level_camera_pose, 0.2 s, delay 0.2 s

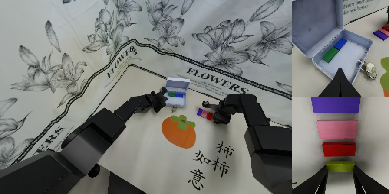R 393 672 245, 9 99 -5, 49 0 87, 43. L 117 639 346, 77 48 41, 47 1 -88, 0. Base. Camera 685, 0 87 49, 100 0 0
R598668311509599495549500587043 L529660337577548541547501412000 B500500500

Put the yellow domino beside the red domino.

R598668311509599494550501587058 L528661336576549541547500412000
